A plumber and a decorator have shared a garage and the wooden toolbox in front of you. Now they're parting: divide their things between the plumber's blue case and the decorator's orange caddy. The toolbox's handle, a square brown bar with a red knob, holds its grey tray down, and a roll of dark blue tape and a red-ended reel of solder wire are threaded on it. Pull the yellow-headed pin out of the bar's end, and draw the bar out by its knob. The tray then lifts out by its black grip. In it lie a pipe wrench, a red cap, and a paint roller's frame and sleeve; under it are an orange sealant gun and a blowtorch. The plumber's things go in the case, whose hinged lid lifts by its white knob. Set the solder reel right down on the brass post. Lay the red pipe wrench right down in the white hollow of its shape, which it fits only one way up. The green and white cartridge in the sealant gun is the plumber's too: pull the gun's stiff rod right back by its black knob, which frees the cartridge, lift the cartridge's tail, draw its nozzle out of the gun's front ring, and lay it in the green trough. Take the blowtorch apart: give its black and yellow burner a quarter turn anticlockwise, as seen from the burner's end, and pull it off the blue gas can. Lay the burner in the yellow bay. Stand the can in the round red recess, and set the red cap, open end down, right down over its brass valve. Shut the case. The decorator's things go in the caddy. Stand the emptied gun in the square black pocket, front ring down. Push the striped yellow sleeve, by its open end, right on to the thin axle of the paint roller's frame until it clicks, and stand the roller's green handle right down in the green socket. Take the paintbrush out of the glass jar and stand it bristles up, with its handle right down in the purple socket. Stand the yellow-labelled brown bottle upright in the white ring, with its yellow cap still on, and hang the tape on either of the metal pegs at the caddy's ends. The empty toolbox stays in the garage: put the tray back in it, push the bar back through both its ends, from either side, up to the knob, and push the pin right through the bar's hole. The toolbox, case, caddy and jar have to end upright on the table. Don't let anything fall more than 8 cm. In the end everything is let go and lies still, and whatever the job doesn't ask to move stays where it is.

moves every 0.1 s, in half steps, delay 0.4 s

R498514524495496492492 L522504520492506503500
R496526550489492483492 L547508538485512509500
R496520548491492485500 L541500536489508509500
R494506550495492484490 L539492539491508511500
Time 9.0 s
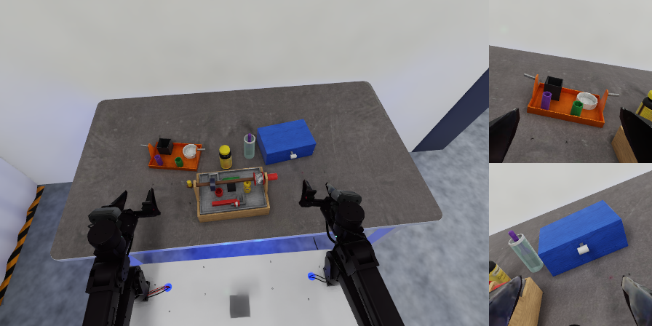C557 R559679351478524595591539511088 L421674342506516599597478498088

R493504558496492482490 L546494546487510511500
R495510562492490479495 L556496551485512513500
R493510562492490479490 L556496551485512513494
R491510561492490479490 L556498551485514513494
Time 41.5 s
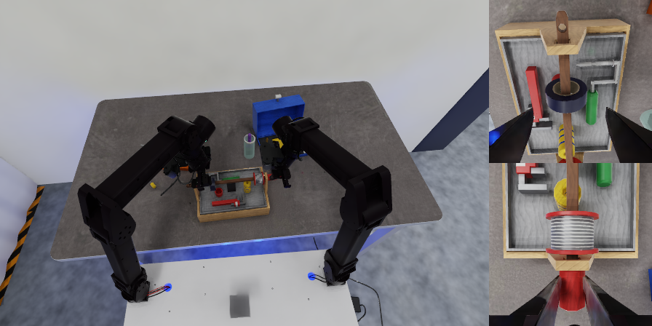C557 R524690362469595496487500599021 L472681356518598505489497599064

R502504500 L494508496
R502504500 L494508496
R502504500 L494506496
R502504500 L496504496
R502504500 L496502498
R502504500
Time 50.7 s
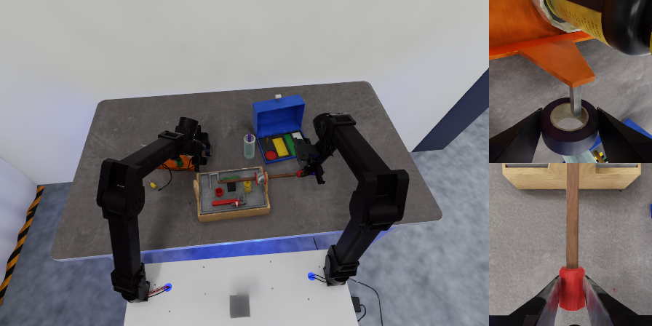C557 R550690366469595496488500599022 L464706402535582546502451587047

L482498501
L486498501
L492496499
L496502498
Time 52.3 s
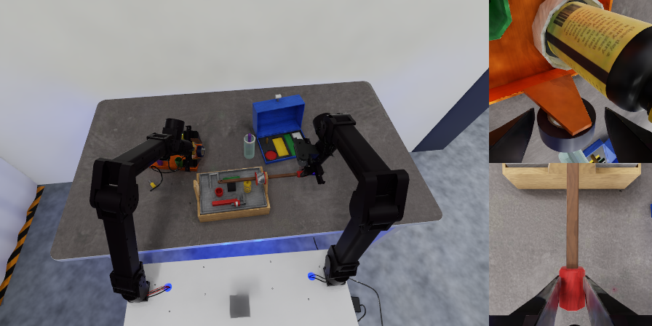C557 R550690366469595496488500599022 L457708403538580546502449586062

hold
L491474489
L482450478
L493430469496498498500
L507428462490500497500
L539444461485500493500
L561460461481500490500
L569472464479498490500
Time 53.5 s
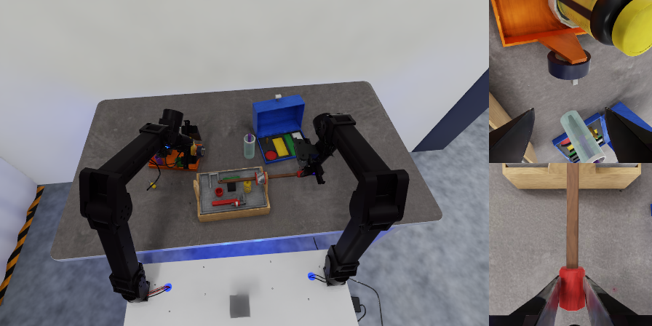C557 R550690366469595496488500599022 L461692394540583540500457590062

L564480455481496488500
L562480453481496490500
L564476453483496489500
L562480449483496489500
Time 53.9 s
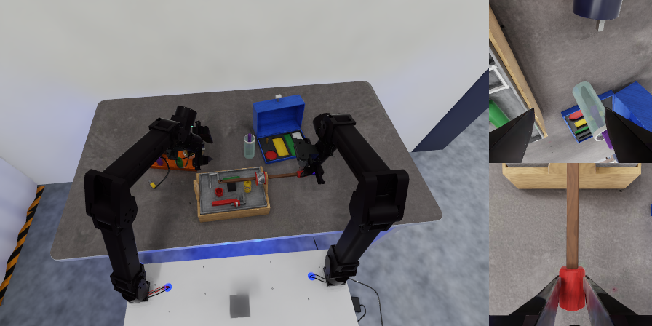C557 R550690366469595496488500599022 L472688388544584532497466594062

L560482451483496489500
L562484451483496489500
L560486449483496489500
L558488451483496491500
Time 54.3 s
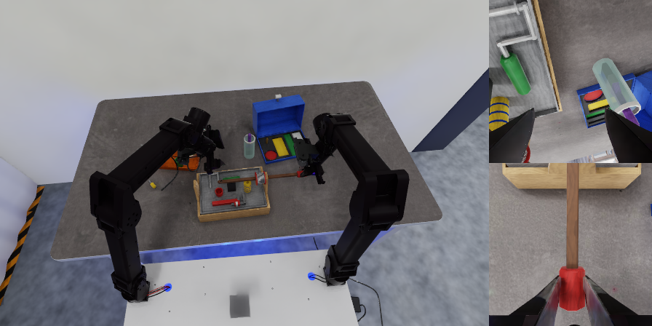C557 R550690366469595496488500599022 L483685380548584524493477597062

L539492467489498493500
L530496472490498495500
L528498476490498495500
L532500473490498495500
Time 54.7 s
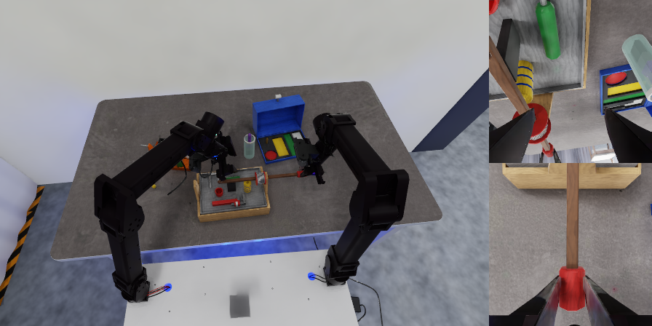C557 R550690366469595496488500599022 L494683371553583517490487599062

L528500476492498495500
L522500482492498495500
L517498485494498496500
L517498485494500496500
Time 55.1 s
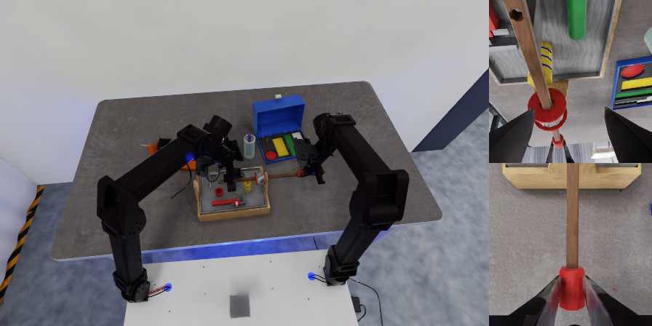C557 R550690366469595496488500599022 L501683365555583512489493599062

L519498484
L519498484494500498500
L517498485
L511498491
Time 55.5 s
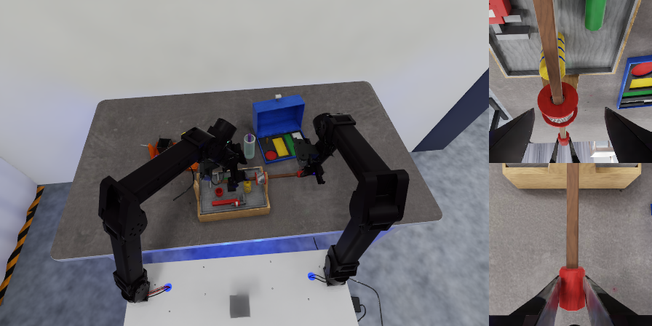C557 R550690366469595496488500599022 L504683363556582510487497599062

L506500495
L504498498
L504498498
L504498496
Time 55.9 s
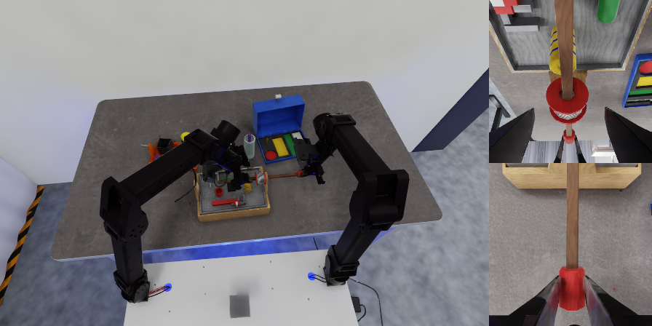C557 R550690366469595496488500599022 L507683361557582509487498599062

L504500496
L502500496
hold
hold
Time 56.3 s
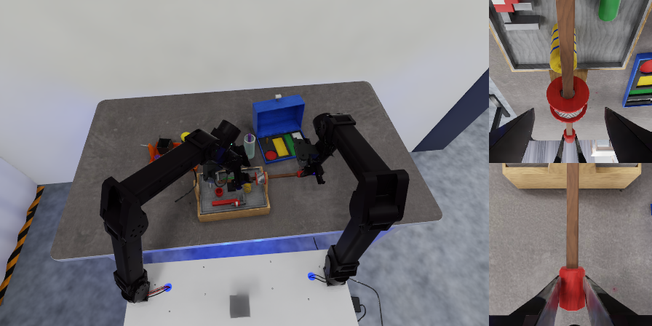C557 R550690366469595496488500599022 L507683361557582509487498599062

hold
hold
hold
L512516501
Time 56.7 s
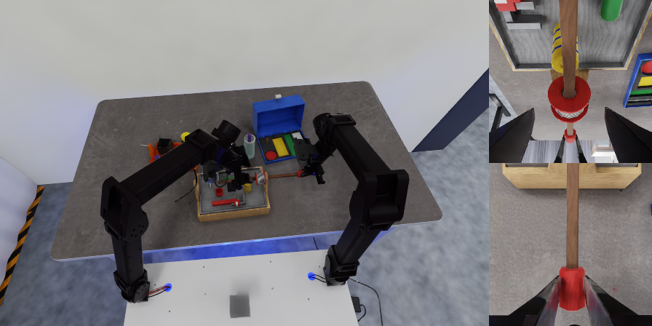C557 R550690366469595496488500599022 L507683360557582508487499599062

L522528504
L522530504
L516526505
L513520507
L512520505
L510520505502498500500
L508516505
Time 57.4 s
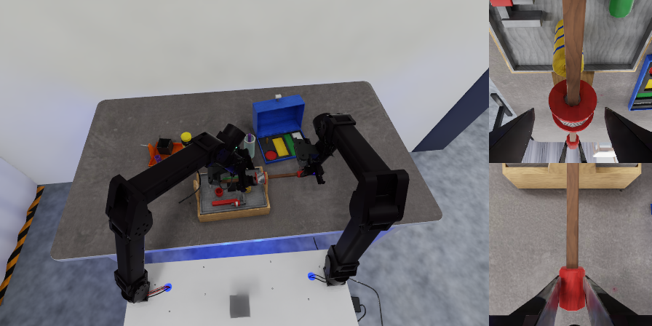C557 R550690366469595496488500599022 L511687360558581507488500599062

L508516505
L508516505
L508516505
L502512504500498500460
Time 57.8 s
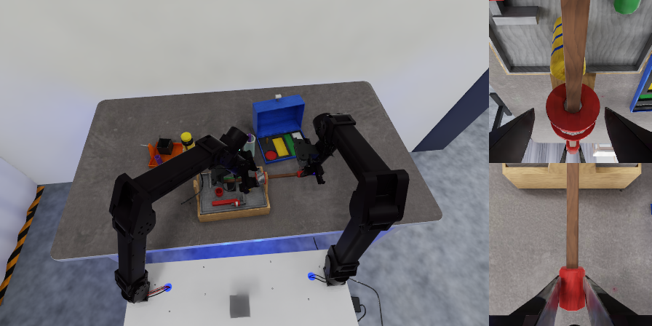C557 R550690366469595496488500599022 L513690360558581507488500599062

L500508504500498500460
L498504504500500500460
L500504500500500500460
L500504500500500500460
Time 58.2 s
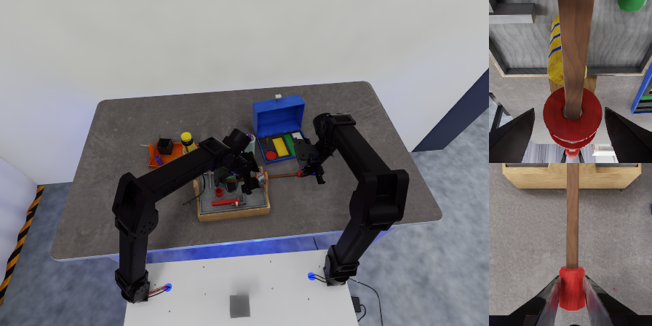C557 R550690366469595496488500599022 L514691361558581507487500599062

L500504500500500500460
hold
hold
hold
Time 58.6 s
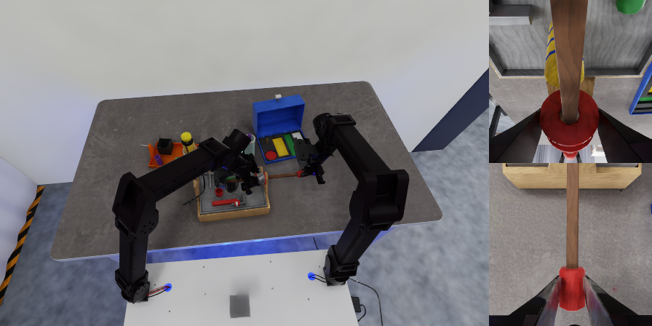C557 R550690366469595496487500599022 L514692361558581508487500599046

hold
R512498503500500498490 L500502500
R526496506500498496490 L500500500
R551496508
R567498510
R575498510
R577498512
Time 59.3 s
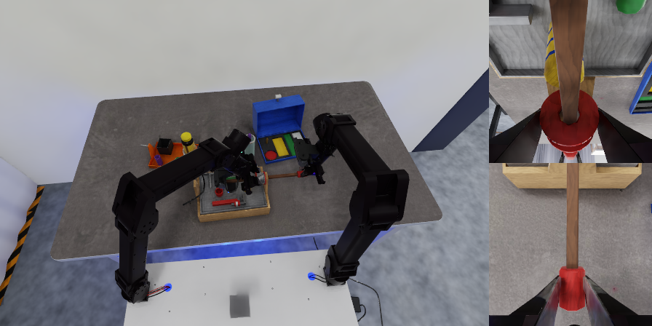C557 R551690366469595496487500599022 L515692361559581508487500599046

R579498513
R579498511
R577498510
R577498510
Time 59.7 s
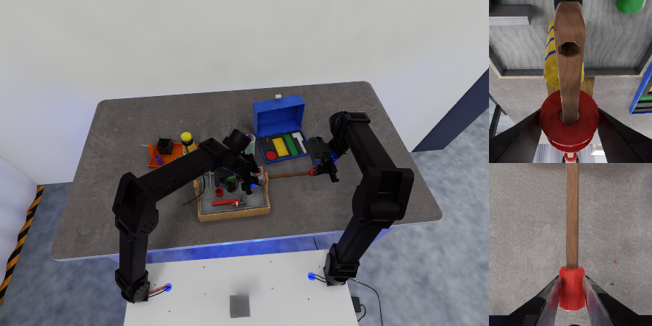C557 R563690367470595496487501599022 L515692361559581508487499599046

R577498510
R577496510
R575496510
R576498508
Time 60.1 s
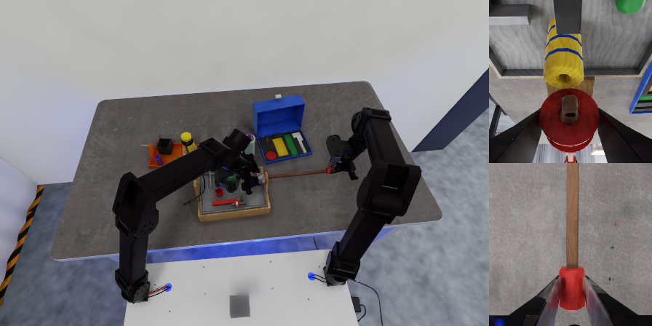C557 R578690370471596496487500599021 L515692361558581508487499599046

R544526504 L488470501
R512552499500498500490 L478440502504498496490
R496542502 L482444503
R498546506 L487452509513492487490
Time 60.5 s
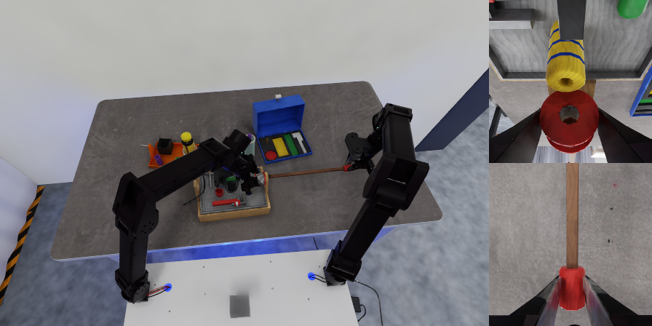C557 R594690372471596497488500599021 L514693361557581508487500599046

R500560504 L485464513520486482490
R498548502 L491468515517488483490
R500550506 L496462524522484480490
R500562506502500500490 L492466521524482476490
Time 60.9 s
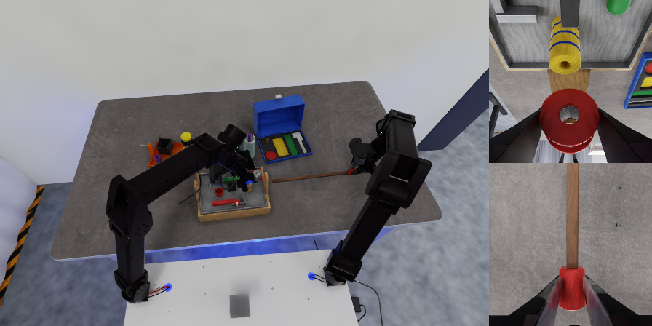C557 R598698372472596496487500599021 L511686361558581510485499599046

R498550504 L494470520520484482490
R498536504 L496462524522484478490
R496530504 L492462523524480474490
R494532500 L488456527529478470490
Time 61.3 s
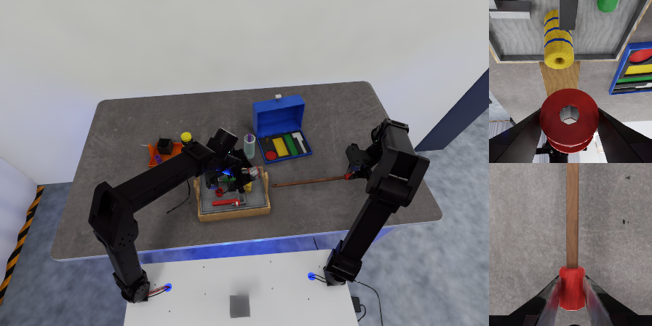C557 R598708372473596497487500599022 L508683362564574522477491597046

R496526502 L489450531533476471490
R496514502 L490448529533476471490
R494506501 L488448527533476469490
R494502500 L494456520524484478490
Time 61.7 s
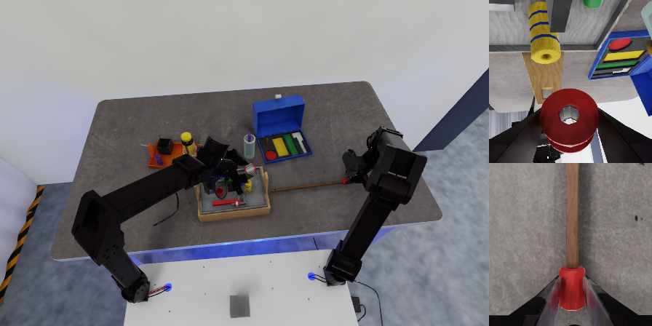C557 R598715372474596497487500599022 L506680364568563537464484592046

R494502500 L497456518522486480490
R494504500 L495458514522486480490
R494502500 L493460513522486478490
R494502500 L497462512517492483490
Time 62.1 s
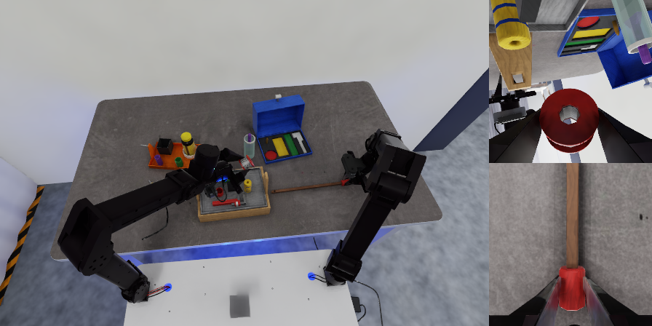C557 R598717372473596497487499599022 L503676368569545556449476583046

R494502500 L497462512515492485490
R494502500 L495464510517490483490
R496502500 L493464509519488484490
R496502500 L493460511520488482490
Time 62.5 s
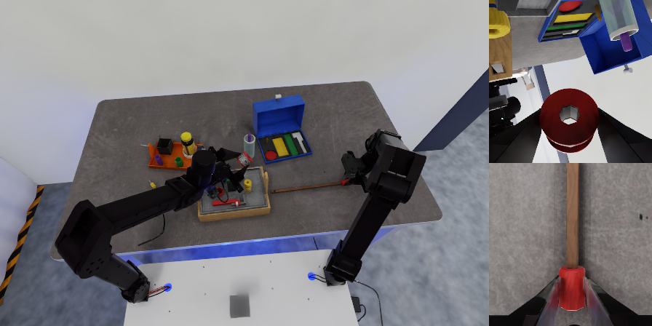C557 R598717372473596497487499599022 L502673370568534565440474576046

R496502500 L495464510515492485490
R498502500500500500520 L500472506509496491490
R498502500500500500520 L502478502506500495490
R500500500498500500516 L502482502506500495490
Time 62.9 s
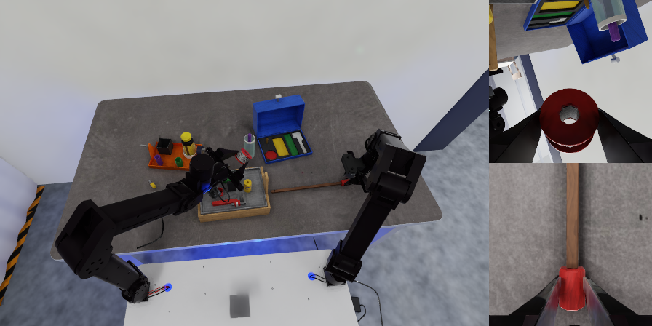C557 R598717372473596497487499599022 L500671371566525571434473570046

R508494503 L502482500506500495490
R508494503 L502482500506500497490
R506496500 L500486500
R506498499 L500488500
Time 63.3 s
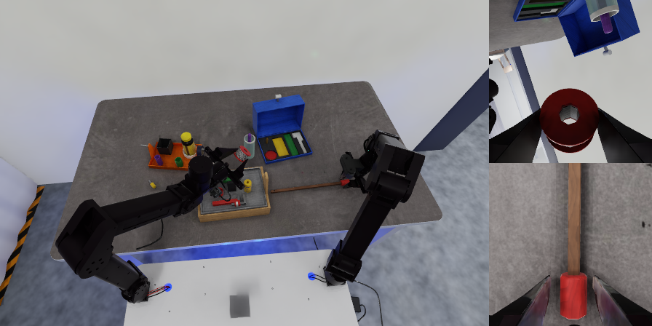C557 R597719372472596496486500599039 L500669372565520574432473568046

R504498498 L500490502
L500494502
L500496502
hold
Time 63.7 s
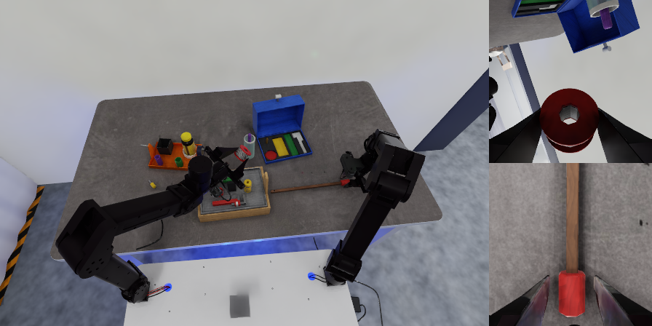C557 R597718372472596496487500599040 L500668372565519574431472567046

hold
hold
hold
hold
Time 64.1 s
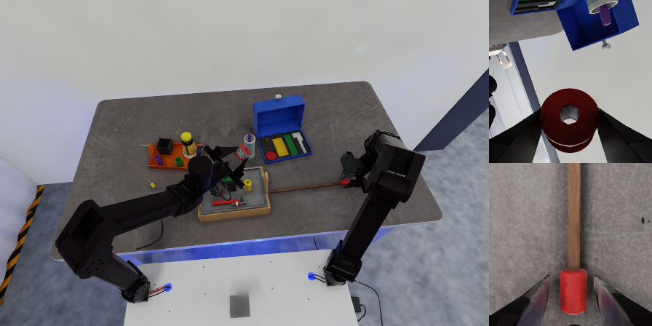C557 R598718372472596496487500599040 L500668372565518574431472567046

R506472500
R510444501
R502422500500502504500
R488416495495504508500
R456438492491512515500
R430460492488518521500
R426478494488518521500
R428476496490520521506
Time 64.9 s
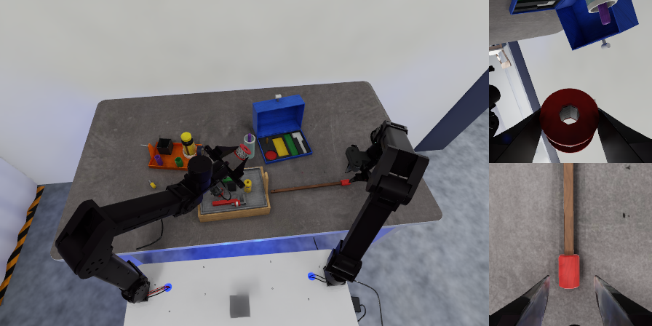C557 R599707373473596497488500599040 L500667372565517574431472567046

R426474496488522521506
R430478496488518521500
R430476496488520521500
R426472496486522523500
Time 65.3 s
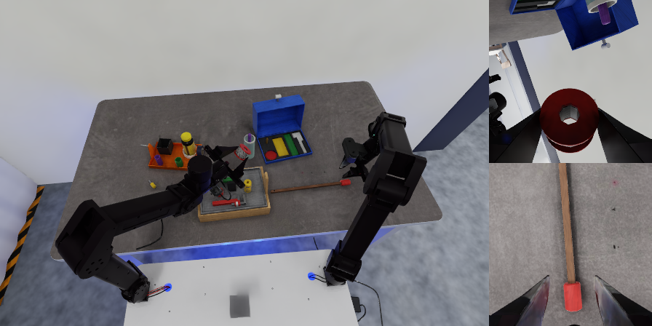C557 R589699372463593494497505600041 L500667372565517574431472567046

R432474498488518521500
R432474498488518523505
R428470498486520523505
R432472498488518521500
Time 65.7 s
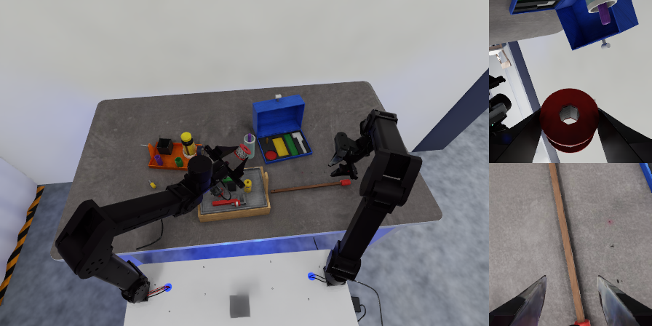C557 R577694372452588493508512599045 L500667372565517574431472567046

R432470498488520521500
R430468498486520523500
R436470501488518521500
R436470501488518521505
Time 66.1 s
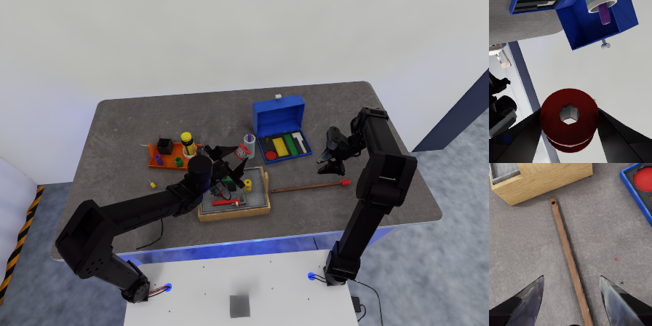C557 R565689371442581493516521596050 L500667372565517574431472567046

R432468502486520523505
R437468505488518521500
R437468505488518521500
R431466504488520523500
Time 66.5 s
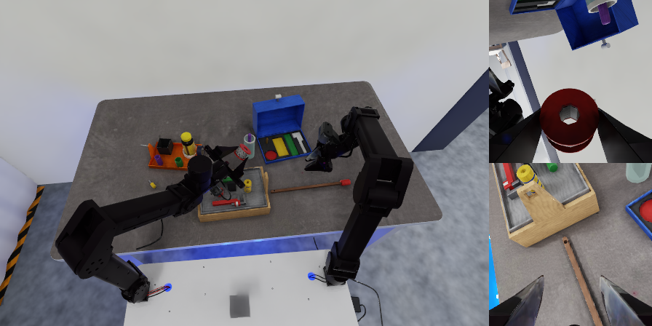C557 R553684371432573493524531592051 L500667372565517574431472567046

R438468503490516521500
R439466505488518521506
R435464507486520523506
R439464507490516521500
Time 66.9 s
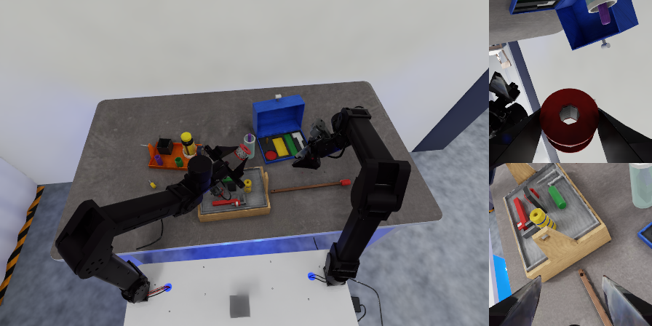C557 R543679370425566495529540587054 L500667372565517574431472567046

R439464507490516521500
R439464507488518521500
R441464507490516521500
R465476509495510516500
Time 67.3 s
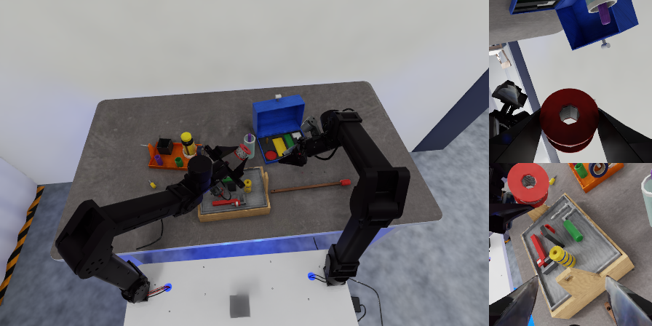C557 R530672370416555499534552578059 L500667372565517574431472567046

R471482508497508512505
R471482506497508512505
R469478505499506512500
R475480508499506510500
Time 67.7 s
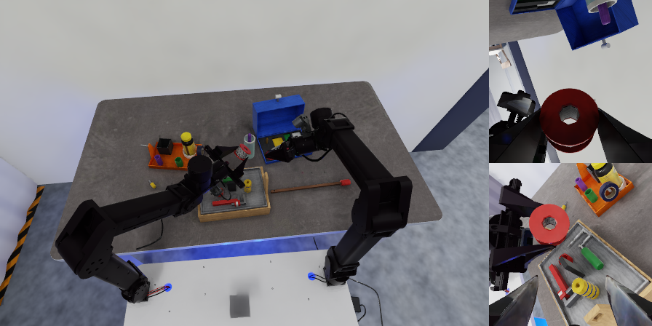C557 R520666370411546504535562571060 L500667372565517574431472567046

R479486506499504508500
R482488504501504506500
R484488505501504506500
R484488505501504506500
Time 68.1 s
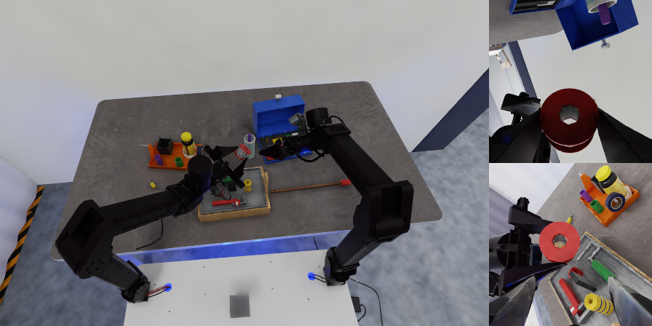C557 R516664370409541506535566566064 L500667372565517574431472567046

R483488507501504506500
R489492507
R496496506
R498498506506500500500
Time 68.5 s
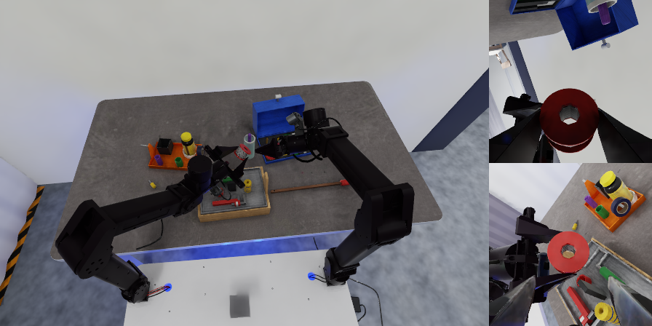C557 R513662370408538508534570563064 L500667372565517574431472567046

R498498506506500500500
R498498506506500500500
R498498506506500500500
R498498504
